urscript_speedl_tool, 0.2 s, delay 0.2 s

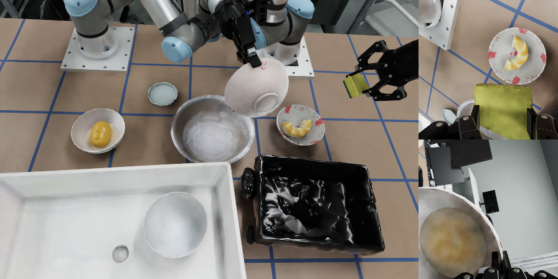R 126 422 440, 32 5 -95, -18 -98 -11, 7. L 396 491 457, -38 88 28, 39 43 -81, 47. Camera 798, 5 86 50, 100 -6 0

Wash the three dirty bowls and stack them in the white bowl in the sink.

speedl(in_tool([0.000, 0.000, 0.000, 0.00, 0.00, 0.00]), a=5) # right
rq_move(255) # right
speedl(in_tool([0.050, 0.026, -0.063, -0.29, 0.20, 0.06]), a=5) # left
rq_move(234) # left
